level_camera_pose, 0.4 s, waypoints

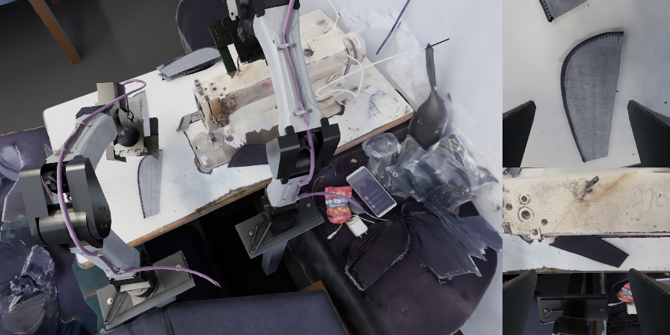R -9 545 527, -21 87 44, 90 0 43, 87. L -314 789 430, -3 94 33, 100 0 10, 87. Camera 857, 0 90 44, 100 1 0
R498636382479587544590500543087 L421697358497594533600500510087

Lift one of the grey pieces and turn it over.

L423711360498595532600499509087
